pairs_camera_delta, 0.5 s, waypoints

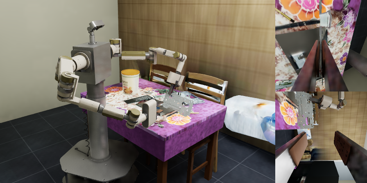R 143 94 1518, 60 -27 75, 0 -94 -34, 50. L 261 13 1974, -34 93 15, -75 -17 -64, 2. Camera 863, 0 -94 -34

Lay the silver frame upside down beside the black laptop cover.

R: grip=-1 | L: position x=-150 y=+86 z=-54 rotation rx=-20.3 ry=-10.1 rz=+27.0 grip=-2
